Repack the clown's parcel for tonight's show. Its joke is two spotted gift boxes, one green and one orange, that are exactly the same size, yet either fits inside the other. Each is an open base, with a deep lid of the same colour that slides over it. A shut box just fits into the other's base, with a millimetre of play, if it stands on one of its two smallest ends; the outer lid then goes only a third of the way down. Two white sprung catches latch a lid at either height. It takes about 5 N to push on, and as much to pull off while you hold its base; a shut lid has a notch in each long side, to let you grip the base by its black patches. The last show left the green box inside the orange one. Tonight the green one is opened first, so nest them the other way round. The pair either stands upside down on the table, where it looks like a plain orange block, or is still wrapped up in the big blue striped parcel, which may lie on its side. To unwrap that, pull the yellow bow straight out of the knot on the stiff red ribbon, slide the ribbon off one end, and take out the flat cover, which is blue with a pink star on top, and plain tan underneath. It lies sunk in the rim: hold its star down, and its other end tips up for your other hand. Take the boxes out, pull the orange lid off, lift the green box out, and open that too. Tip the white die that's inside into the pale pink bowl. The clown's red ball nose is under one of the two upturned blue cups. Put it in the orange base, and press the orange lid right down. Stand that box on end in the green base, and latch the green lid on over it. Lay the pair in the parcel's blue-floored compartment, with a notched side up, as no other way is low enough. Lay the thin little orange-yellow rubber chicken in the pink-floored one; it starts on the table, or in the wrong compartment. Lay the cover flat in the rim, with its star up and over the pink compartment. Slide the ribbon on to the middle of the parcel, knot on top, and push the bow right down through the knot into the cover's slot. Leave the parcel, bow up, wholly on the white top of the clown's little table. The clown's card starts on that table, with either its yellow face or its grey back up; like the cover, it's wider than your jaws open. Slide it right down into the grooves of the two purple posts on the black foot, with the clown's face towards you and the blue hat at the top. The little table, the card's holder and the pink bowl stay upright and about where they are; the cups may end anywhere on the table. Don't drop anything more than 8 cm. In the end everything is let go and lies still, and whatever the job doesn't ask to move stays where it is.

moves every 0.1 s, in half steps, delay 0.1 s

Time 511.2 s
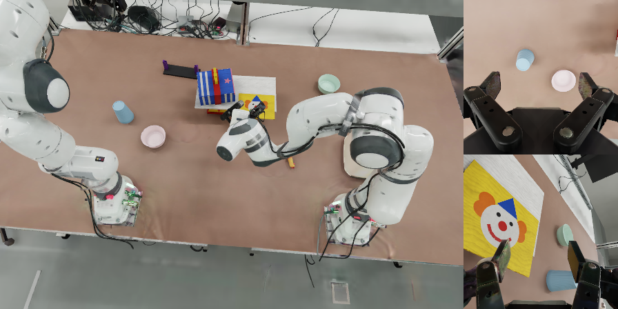C566 R536744416540537583557418509060e595640331 L393674463498600499599502486085e378626348

R482548469516464451500
R482552471518464452500
R482556469518464452500
R482558469520464452500
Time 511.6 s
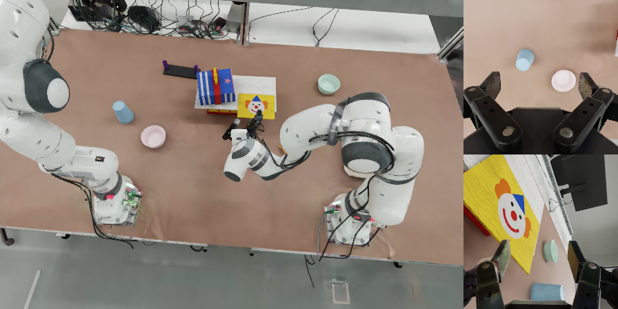C566 R536751410531523592536407511060e590644330 L393674463498600499599502486085e378626348

R480562469521464454500
R480562475523464456500
R479558482521468460500
R481546491518474467500
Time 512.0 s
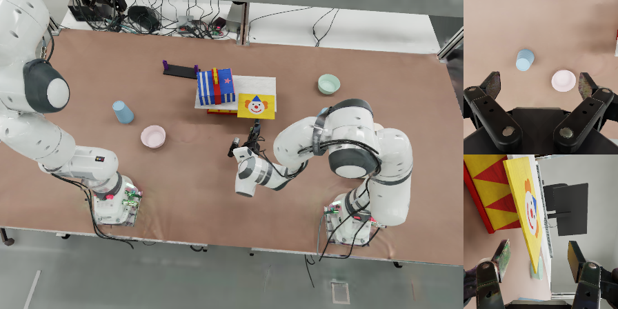C566 R535761405516509598514401507060e583649329 L393674463498600499599502486085e378626348

R483528509514484477500
R484512523511490485500
R484502531507494489500
R486500533507496491500
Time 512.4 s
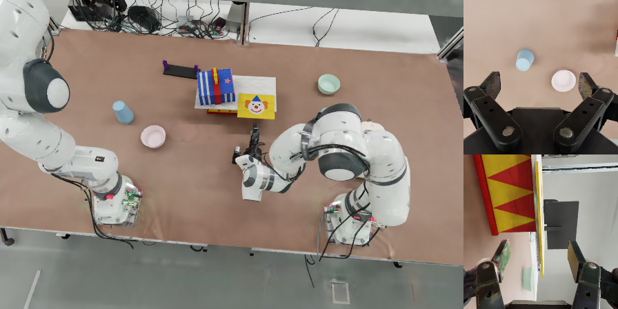C566 R535766405508503600504400503060e578654329 L393674463498600499599502486085e378626348

R486502531505496492500
R486506529503496492500
R488510529503498492500
R488512527501498492500
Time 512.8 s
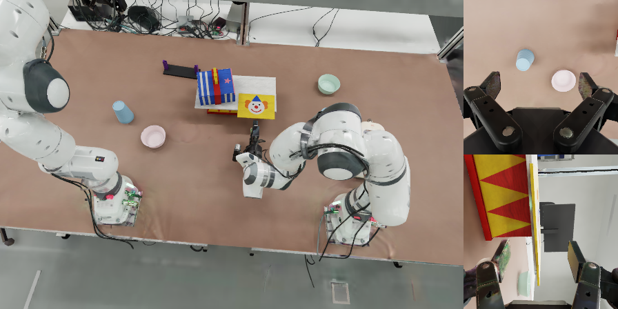C566 R534765408506501600504400501060e578655329 L393674463498600499599502486085e378626348

R488514521501498492500
R487514517501498492500
R487512515501500492500
R487512513502500494500
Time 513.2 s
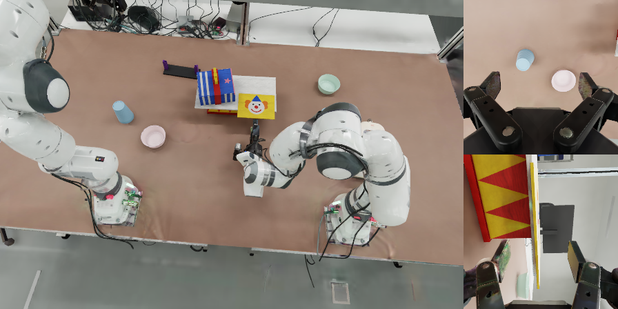C566 R535765409505500600503400500060e578655330 L393674463498600499599502486085e378626348

R485510513502500494500
R485510513502500494500
R485510513502500494500
R485510513502500494500
R485510513502500494500
R487508513
R489506513
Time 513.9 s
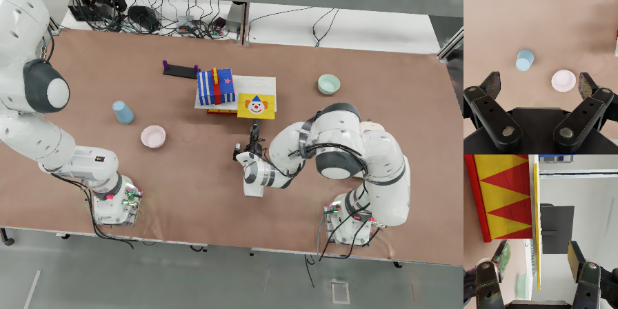C566 R534766409505500600501400500060e578656330 L393674463498600499599502486085e378626348

R493504509
R494500504
R496498502
R496496500
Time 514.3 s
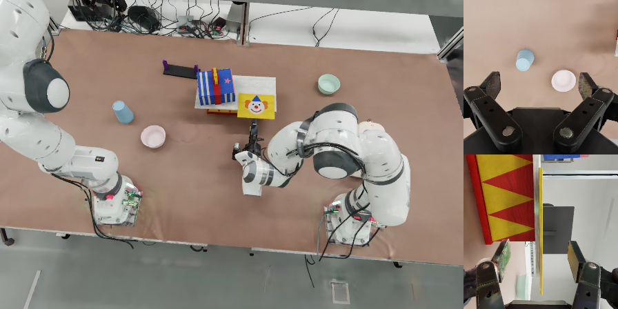C566 R533767411505500600500400500060e577657331 L393674463498600499599502486085e378626348

R496496500
R496496500
R498498500
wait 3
R498498500500500500480
R498498500500500500480
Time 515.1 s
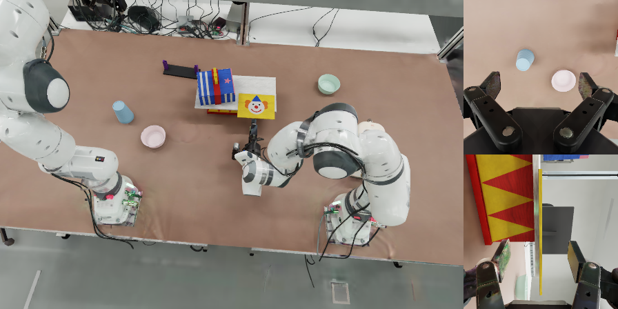C566 R533767411505500600500400500060e577657331 L393674463498600499599502486085e378626348

R498498500500500500480
hold
hold
hold
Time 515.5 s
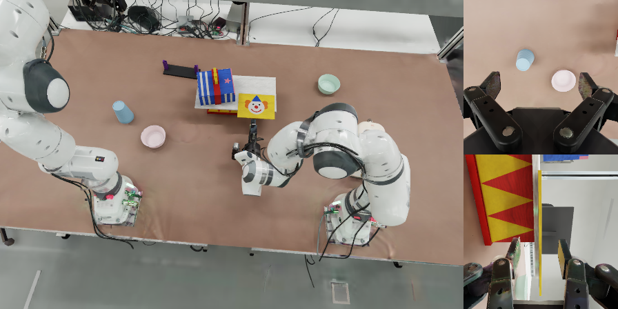C566 R533766411505500600500400500040e577657331 L394674463498600499599502486085e378626348

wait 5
R501500514
R502498528
R503500538
R505500540
R505504536
R502506524
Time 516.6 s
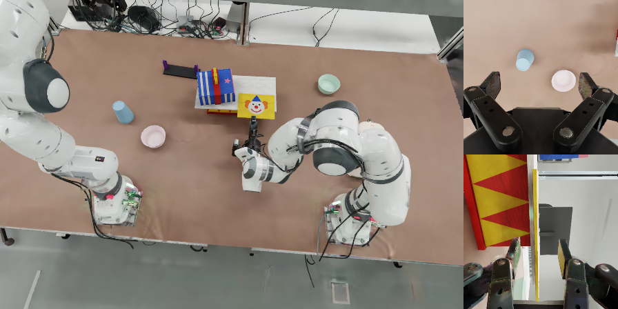C566 R533765416505499600500400499040e577657333 L393674463498600499599502486085e378626348

R499508518
R497508516
R497508518
R500508522498502500500
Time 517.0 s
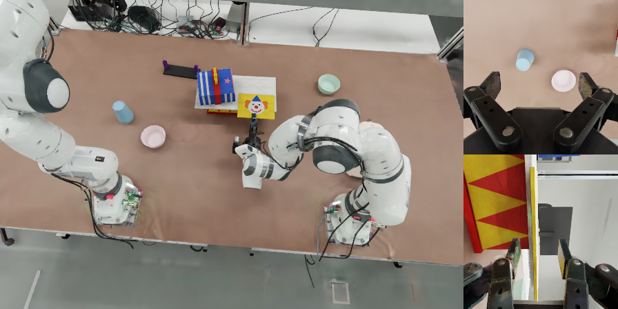C566 R534765418506499600500400499040e578657334 L393674463498600499599502486085e378626348

R500510522
R499510518
R499510510
R498510506
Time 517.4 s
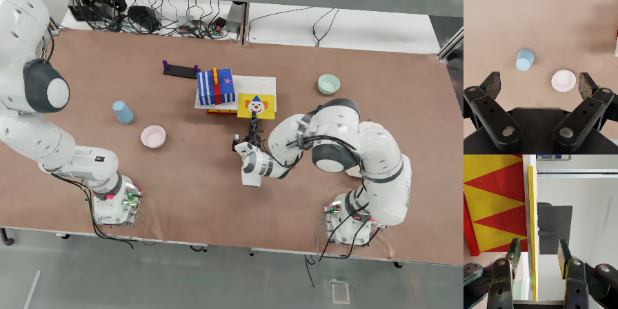C566 R534765421507499600500400499040e578657335 L393674463498600499599502486085e378626348

R498510504
R498508504
R498508504
R498506502
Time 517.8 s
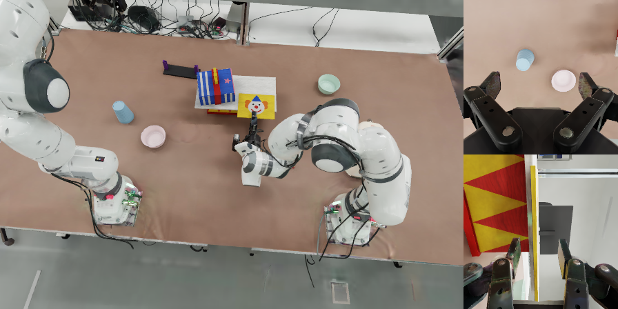C566 R534765421507499600500400499040e578658336 L393674463498600499599502486085e378626348

R498506502
R498506500
R498506500
R498504500
R496504502
R496504502
R498504500
R498504500
R498506500
R498506500
R498506500
R498504500
R498504500
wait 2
R498502502498500500460
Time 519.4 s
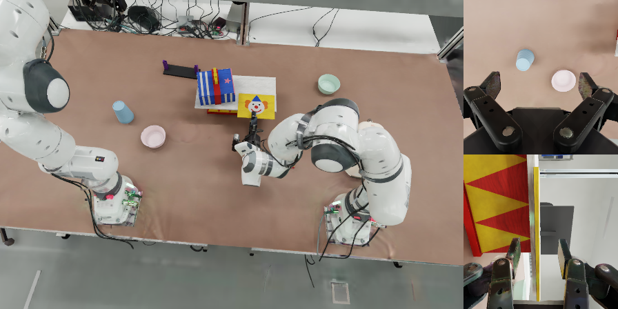C566 R534766421507500600500400500040e578658336 L393674463498600499599502486085e378626348

R498502500500500500460
R498500500500498500461
R500500498500498500476
R500500498500498500492
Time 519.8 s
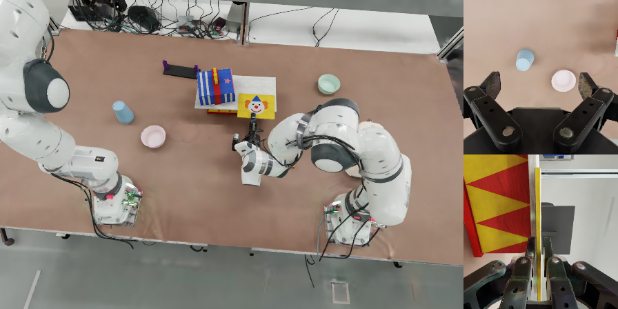C566 R534766422507500600500400500006e578658336 L393674463498600499599502486085e378626348

hold
R500496498
R500496498
R500496498
R502496498
R502496496
R502496496
R502496496
R502496496
R502496496
R502496496
R502498496
R502498498
R504498498
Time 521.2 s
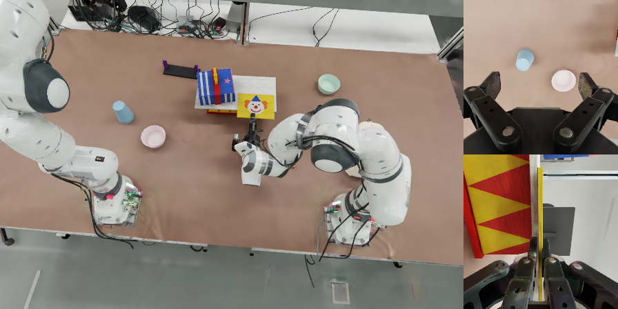C566 R533766422506500600500400500004e577658335 L393674463498600499599502486085e378626348

R504498500
R504498500
R504498500
R504498498
R504498498
R504498498
R504498498
R504498498
R504498498
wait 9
R500466498 L525500480493500490460
R496438496 L547500460487500481460
R496420494 L560500449482500475460
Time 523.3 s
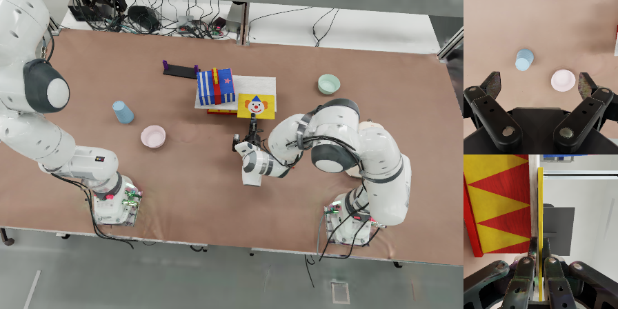C566 R533765421506500600500400500004e578657335 L395674462499600498599500486077e378626348

R489406487500496502497 L566500443480500471470
R482404477498494502497 L568500441478500470485
R476404472496492502497 L570500439478500470500
R480432475496492500497 L549500452484498477500
